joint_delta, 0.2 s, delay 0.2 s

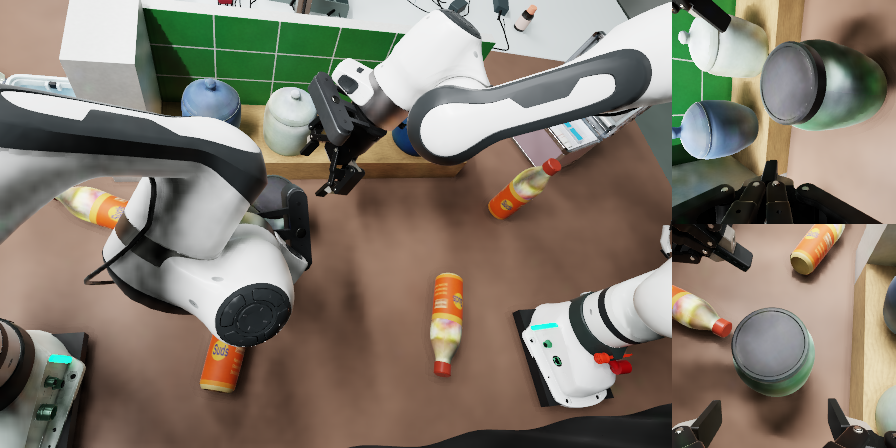R joints 14 21 46 -122 12 154 -56, 294 56 200, -11 44 -89, 97 23 -1, 90. L joints -40 -24 -39 -161 51 138 -38, 222 195 210, 72 5 -69, -68 -14 -72, 0. Camera -121 199 815, 44 -25 -86, -10 -97 23

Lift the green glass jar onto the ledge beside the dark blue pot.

R524525482490479537514500 L517536469501526497444499
